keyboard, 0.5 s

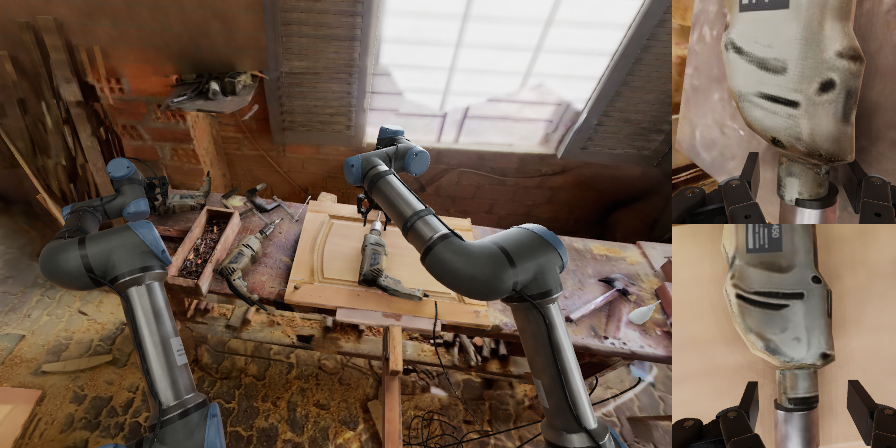R 156 833 822, -7 95 -29, -97 0 25, 61. L -664 968 1028, -6 91 41, 24 42 -88, 56. Camera 995, 2 71 70, 100 -3 0

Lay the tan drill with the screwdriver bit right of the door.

R> d1 f36 s1 L> d5 r44 s22 z3
